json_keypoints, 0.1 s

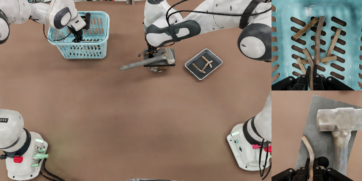R 472 -92 105, 0 1 -100, -98 -22 0, 9. L 611 312 44, 0 -6 -100, -100 3 0, 9. Camera -245 9 1071, 45 -1 -89, -4 -100 -1
{"right": {"points": [471.9, -93.6, 225.3, 485.6, -89.2, 105.3, 457.4, -95.6, 105.3]}, "left": {"points": [611.3, 318.7, 163.6, 596.3, 312.2, 43.8, 625.4, 311.3, 43.7]}}

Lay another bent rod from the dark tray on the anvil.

{"right": {"points": [469.3, -96.3, 225.3, 479.5, -94.4, 105.3, 459.5, -98.7, 105.3]}, "left": {"points": [613.7, 319.5, 161.4, 603.8, 314.9, 41.5, 623.7, 314.3, 41.6]}}
